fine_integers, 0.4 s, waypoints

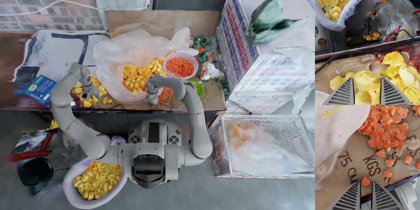R 502 17 5, -3 1 -100, -43 -90 0, 22. L 520 480 101, 8 12 -99, 18 97 13, 54. Camera -143 -42 1268, 46 1 -89, 2 -100 0
50221,1663,503,-30546,6941,444,2180,51951,48026,10131,2878,30517,1910,5384

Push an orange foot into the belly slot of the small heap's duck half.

50254,1806,514,-30545,6910,432,2116,51412,47719,11448,2864,30600,1910,4218
